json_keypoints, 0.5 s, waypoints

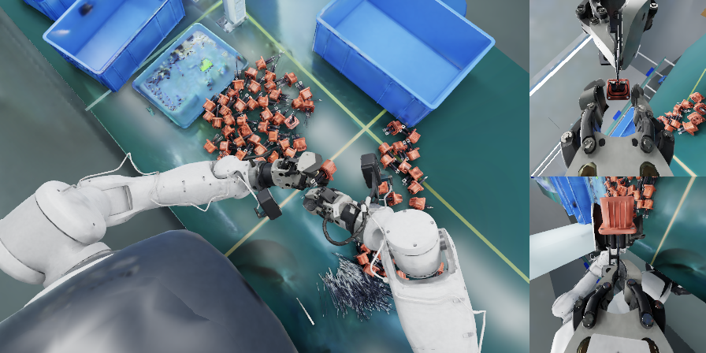R 375 32 316, -10 76 -64, -1 -65 -76, 1. L 432 51 300, 55 -65 53, -1 -64 -77, 42. Camera 203 -10 1034, 17 19 -97, 74 -68 0
{"right": {"points": [386.9, -58.7, 393.2, 375.0, 38.9, 323.8, 374.8, 25.6, 308.1]}, "left": {"points": [366.0, 128.9, 237.0, 431.5, 31.4, 276.4, 432.1, 70.7, 324.2]}}

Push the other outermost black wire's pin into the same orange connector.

{"right": {"points": [387.6, -60.8, 394.7, 376.1, 40.0, 328.9, 375.8, 20.3, 305.8]}, "left": {"points": [365.5, 128.2, 237.4, 430.8, 43.7, 293.1, 431.0, 56.4, 308.6]}}
